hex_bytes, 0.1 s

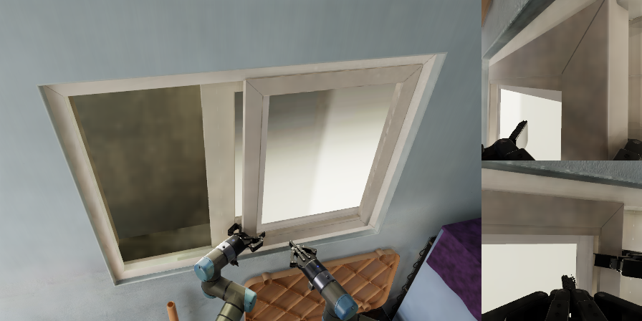R 206 1007 832, -49 0 87, -87 0 -49, 0. L 67 1019 930, 65 9 75, -76 0 65, 87. Camera 1750, 0 58 81, 100 0 0

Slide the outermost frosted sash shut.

800800800800800800FFF8018097F280080080001A
